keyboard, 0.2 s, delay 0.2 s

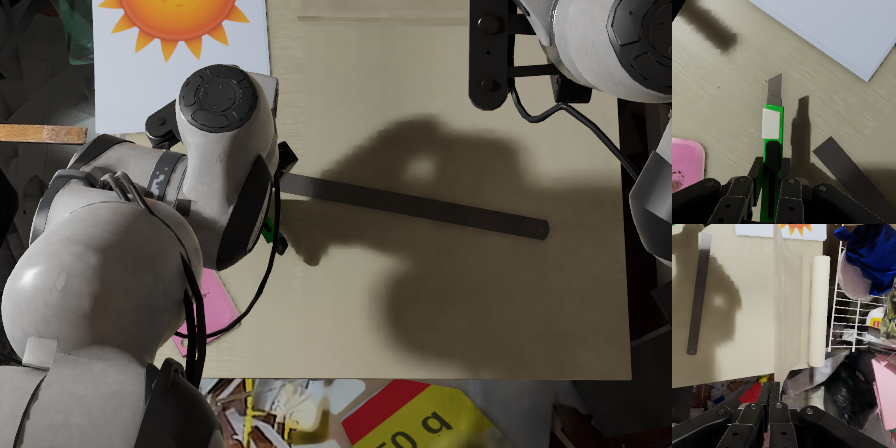R 188 872 382, 1 91 42, 0 -42 91, 3. L -103 1261 325, 0 100 0, 81 0 58, 18. Camera 1309, 0 97 23, 100 0 0

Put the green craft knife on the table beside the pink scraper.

R> x3 L> a12 f3 w4 e1 x18
